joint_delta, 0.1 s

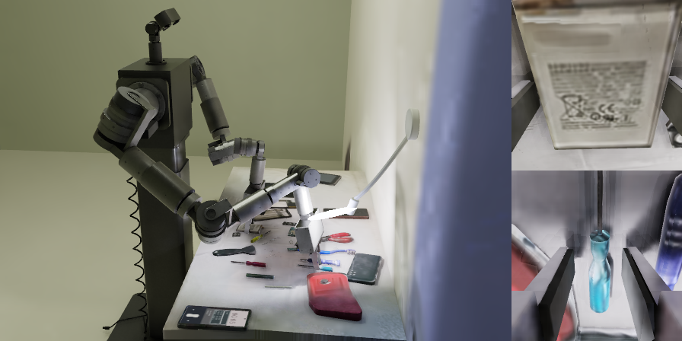R joints 148 -71 -133 -73 38 100 -137, 556 -292 23, 24 -5 -97, 21 98 0, 25. L joints -115 -114 161 -77 -25 110 -73, 313 -27 13, -14 2 -99, -13 -99 0, 63. Camera 511 -1777 869, -9 93 -34, 100 10 0

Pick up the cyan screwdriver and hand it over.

R495494508506491502496501 L500500500500500500500487
